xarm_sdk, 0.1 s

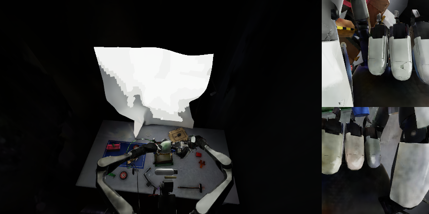R 473 -109 73, 74 52 -43, 50 0 86, 18, tips 44 94 68, 46 49 74, 26 76 6, 41 75 -7, 54 72 -21. L 474 -20 91, 8 0 -100, 5 -100 0, 18, tips 45 -93 67, 44 -49 68, 25 -71 7, 30 -78 -18, 50 -69 -22. Camera -42 23 1209, 64 -3 -77, -3 -100 1
right.set_servo_cartesian([473.2, -109.3, 72.6, 116.4, -15.4, 117.7])
right.set_gripper_position(159)
right.move_thumb(43.8, 94.1, 67.9)
right.move_index(46.4, 49.4, 73.9)
right.move_middle(26.0, 75.7, 6.5)
right.move_ring(40.7, 74.6, -7.5)
right.move_little(54.3, 72.2, -21.3)
left.set_servo_cartesian([473.7, -20.1, 91.4, 179.8, -4.4, 2.6])
left.set_gripper_position(159)
left.move_thumb(45.4, -92.8, 66.6)
left.move_index(44.5, -48.5, 68.1)
left.move_middle(25.4, -71.1, 6.6)
left.move_ring(29.9, -77.8, -17.6)
left.move_little(50.4, -68.9, -21.7)

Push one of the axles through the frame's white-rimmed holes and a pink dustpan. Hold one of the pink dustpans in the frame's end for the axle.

right.set_servo_cartesian([473.0, -109.4, 72.6, 116.5, -15.5, 117.7])
right.set_gripper_position(0)
right.move_thumb(44.0, 94.2, 67.8)
left.set_servo_cartesian([476.1, -17.9, 91.5, 180.1, -4.8, 3.2])
left.set_gripper_position(221)
left.move_thumb(45.4, -93.0, 66.7)
left.move_index(44.5, -48.7, 68.1)
